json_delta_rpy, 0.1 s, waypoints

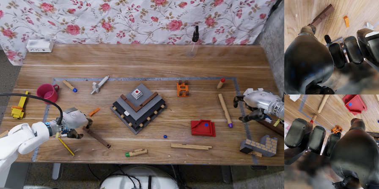R 468 -383 272, -3 26 -96, -99 -11 0, 40, tips 0 -147 240, -1 -199 242, 9 -150 145, 31 -152 139, 49 -153 126. L 433 254 114, -4 -4 -100, 91 -41 -2, 29, tips -32 153 225, -32 192 224, -17 159 128, 3 163 122, 21 171 111. Camera 109 -12 1041, 49 1 -87, 2 -100 0

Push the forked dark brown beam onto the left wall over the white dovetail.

{"right": {"position": {"x": -0.3, "y": -0.6, "z": -0.2}, "rotation": {"roll": -0.3, "pitch": 0.2, "yaw": -0.1}, "grip": 0.42, "index": {"index_x": 0.0, "index_y": -0.1, "index_z": 0.0}}, "left": {"position": {"x": 1.9, "y": -15.8, "z": -12.2}, "rotation": {"roll": 0.7, "pitch": -0.8, "yaw": -2.8}, "grip": 0.29}}
